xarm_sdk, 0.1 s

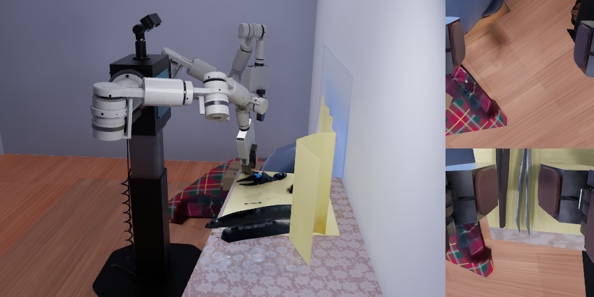R 445 228 21, 10 41 -90, -23 -88 -43, 40. L 443 432 218, -8 -4 -100, -64 -77 8, 102. Camera 523 -1774 866, -10 93 -34, 99 11 0
right.set_servo_cartesian([445.2, 227.6, 21.2, -154.8, 0.6, -14.2])
right.set_gripper_position(336)
left.set_servo_cartesian([443.2, 431.9, 217.8, 175.5, 2.1, -39.8])
left.set_gripper_position(850)

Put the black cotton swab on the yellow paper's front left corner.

right.set_servo_cartesian([445.9, 225.5, 22.2, -155.0, 0.5, -14.2])
right.set_gripper_position(334)
left.set_servo_cartesian([443.1, 431.8, 217.8, 175.6, 2.0, -39.8])
